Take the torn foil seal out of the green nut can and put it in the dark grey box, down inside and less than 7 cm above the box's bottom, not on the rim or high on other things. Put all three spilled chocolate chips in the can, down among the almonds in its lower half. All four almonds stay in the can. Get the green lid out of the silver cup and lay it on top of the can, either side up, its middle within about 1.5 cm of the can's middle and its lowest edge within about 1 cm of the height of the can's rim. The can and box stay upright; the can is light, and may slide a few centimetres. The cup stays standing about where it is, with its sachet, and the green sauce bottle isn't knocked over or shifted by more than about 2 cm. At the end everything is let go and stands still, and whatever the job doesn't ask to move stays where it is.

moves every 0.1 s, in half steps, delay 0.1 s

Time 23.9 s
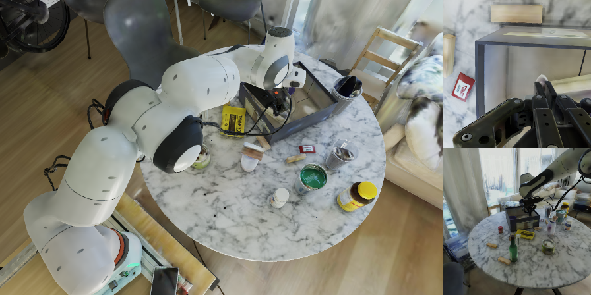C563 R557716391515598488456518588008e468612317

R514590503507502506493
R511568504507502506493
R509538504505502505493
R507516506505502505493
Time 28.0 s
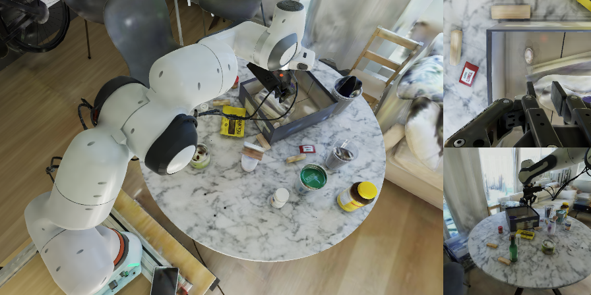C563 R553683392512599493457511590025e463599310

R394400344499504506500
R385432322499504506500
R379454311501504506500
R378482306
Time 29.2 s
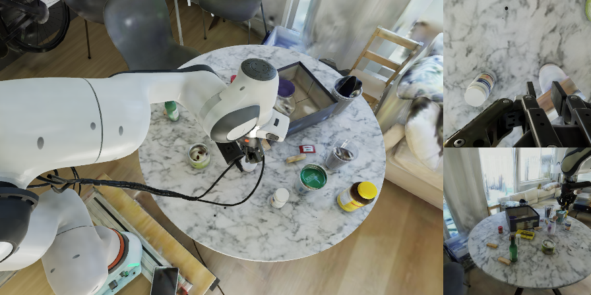C563 R518682325502600494459506591025e424569272

R424636377508504500500
R437650403508504500500
R447660421508504500500
R462652447508504500500
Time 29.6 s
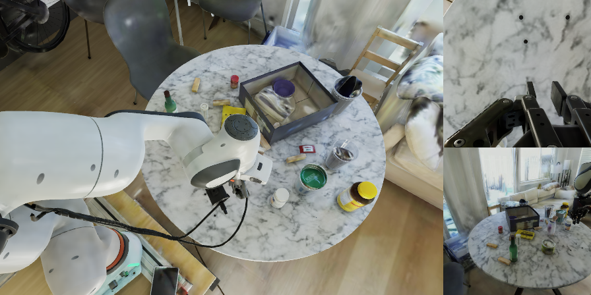C563 R508705308500600498460502592025e426569270

R475644466506502499500
R486612479
R493584486
R496550491
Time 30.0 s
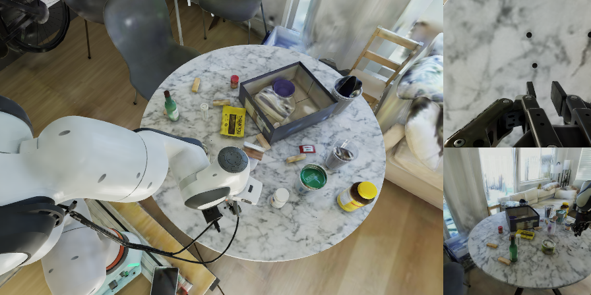C563 R506721306499600499460501592025e434571274

R497524493
R497506495
R499498496
R499496496
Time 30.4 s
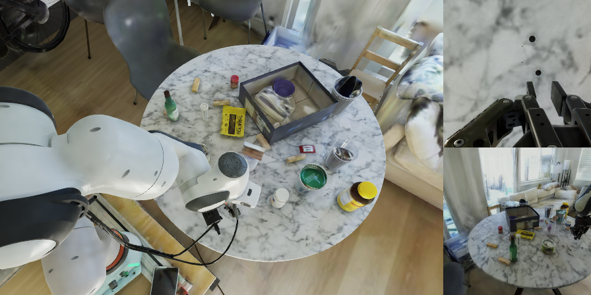C563 R506724305499600499460501592025e438572277

R499498496
R499498496
R497498495
R497498495
R497498495
R497498495
R497498495
R495498495
R493498494
R491498496
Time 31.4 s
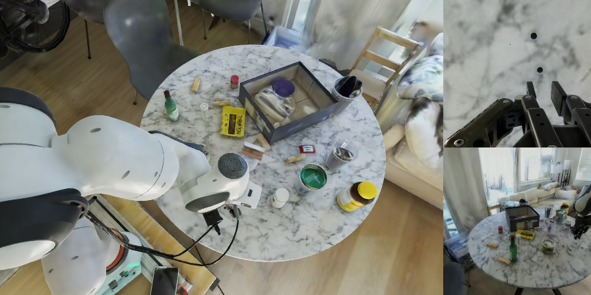C563 R507724305500600499461501592025e438572277

R492498500
R494496501
R494494501
R496494501
R496494501
R496494501
R496494501
R496494501
R494496501
R494496501
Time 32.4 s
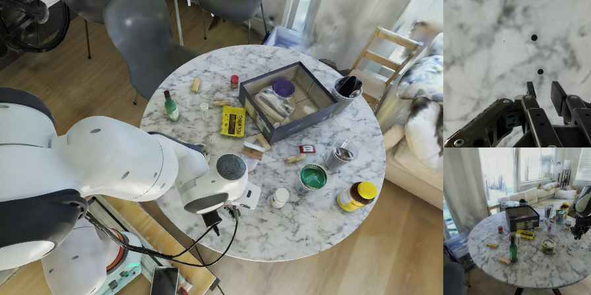C563 R506724305501600500461501592025e438572277

R496498499
R490518500
R482540498
R484548499
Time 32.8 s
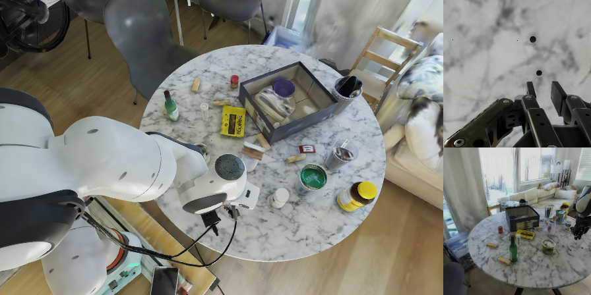C563 R505726305501600500461500592025e439572277

R490552500
R498546502
R502538502
R503530505
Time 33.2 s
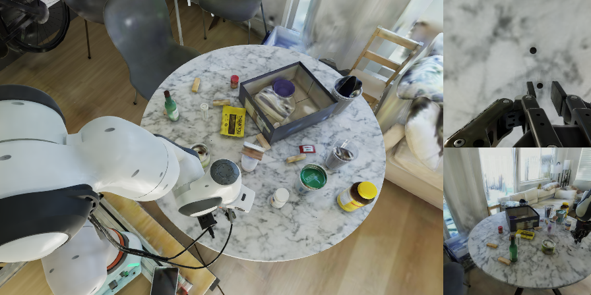C563 R503730304501600500461500592025e441573279

R505524507
R505520507
R506518509
R506518509
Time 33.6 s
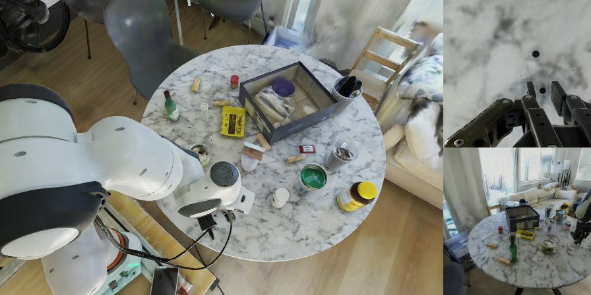C563 R503732303501600500461500592025e443574280

R506518509
R506518509
R506516509
R506516509
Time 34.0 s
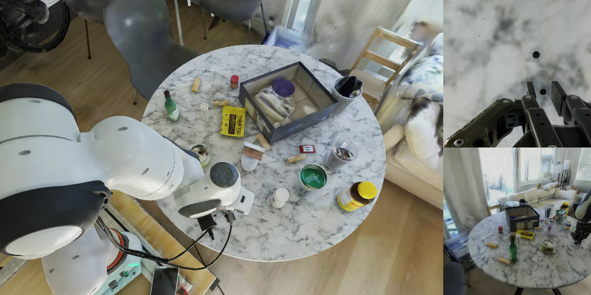C563 R503732303501600500461500592025e444574280

R506514509
R506514509
R506512509
R506512509
R506512509
R506512509
R506512509
R509512508
R507510506
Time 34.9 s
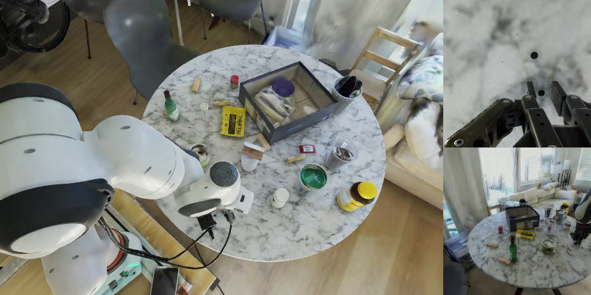C563 R503733305501600500460500592025e444575281

R508506502
R504504499
R503504497
R503504497500502502475
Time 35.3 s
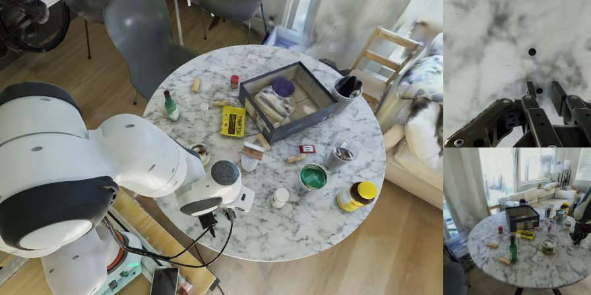C563 R503734305501600500460500592025e445575282

R503502497500502502475
R503502497500502502478
R501504494500502502488
R499504494500502502494
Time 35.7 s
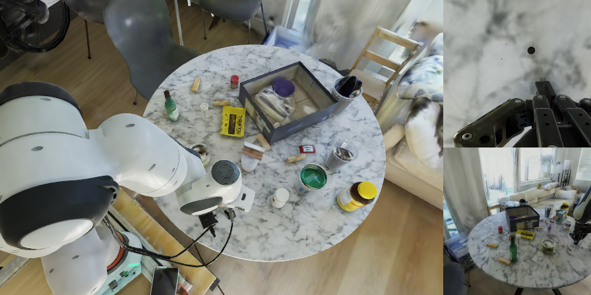C563 R504734305501600500460500592006e445575282

R499502494500502502494
R499502494500500502494
R499502494
R499502494
R499502494
R499502494
R499480494
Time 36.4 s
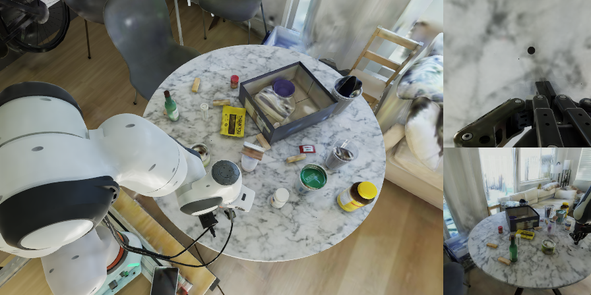C563 R504734305501600500461500592006e445575282

R499456494
R492416510498496502494
R480380526498492502494
R460364563498488500494
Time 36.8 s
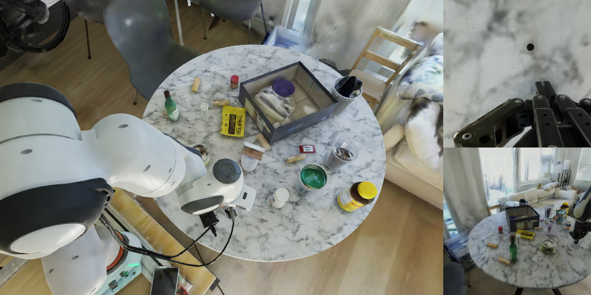C563 R504728307500600500458500591006e440573279

R437360593500486500494
R418376617498484500494
R410394626498482500494
R408414632496484499494
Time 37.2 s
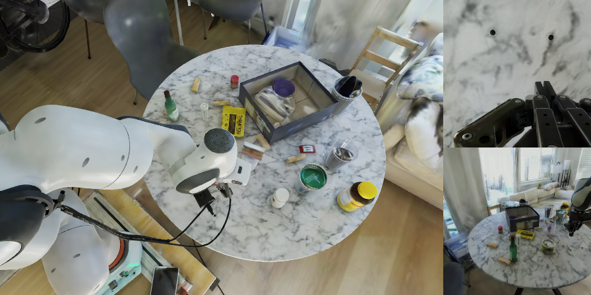C563 R496711324501600501449499586006e426569273

R410430632496484501494
R412462635496486501494
R416488635498486502494
R435530603495488503494
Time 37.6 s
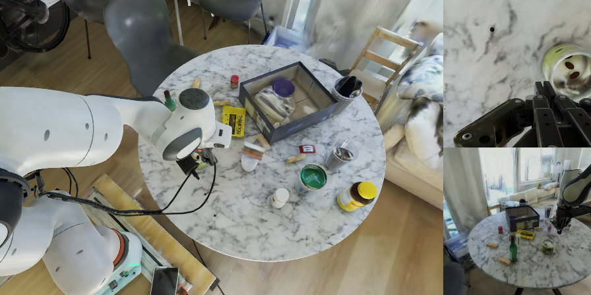C563 R482704347502600502438500579006e421569275

R456566570495492503494
R482574537
R498570518
R504544509
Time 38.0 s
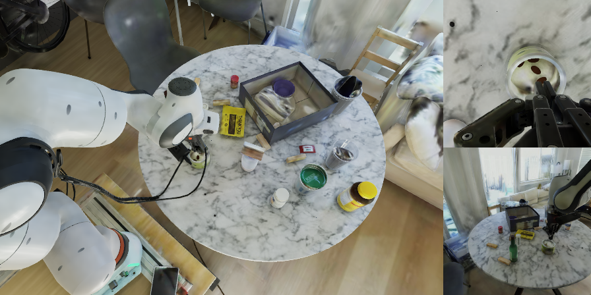C563 R477712353500600501435499576006e425570280

R507520508
R509504506
R509496504
R506494501
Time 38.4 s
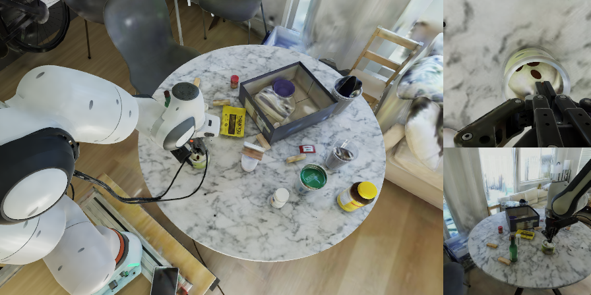C563 R477715354499600501436499577006e429571284

R504496499
hold
hold
hold
hold
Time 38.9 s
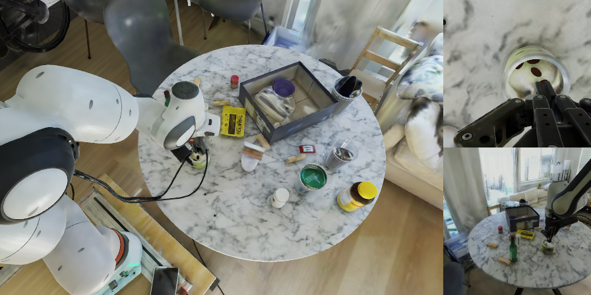C563 R478715354500600500436500577006e429571284

hold
hold
hold
hold
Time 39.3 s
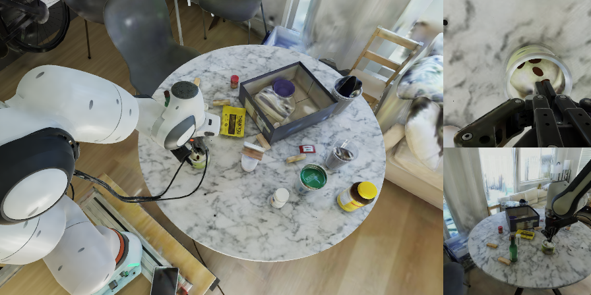C563 R478715354501600500437501577006e429571284

hold
R500516500
R502534500
R504558499
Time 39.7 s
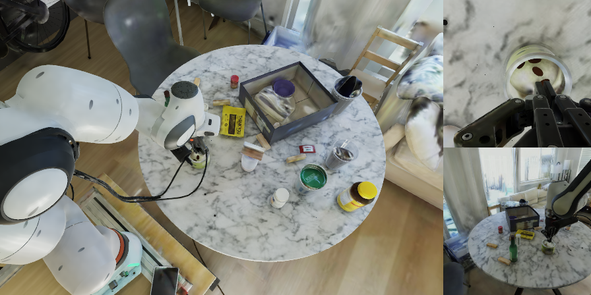C563 R478715354501600500437501577006e430571285

R504576499
R502576498
R500568498
R500546500
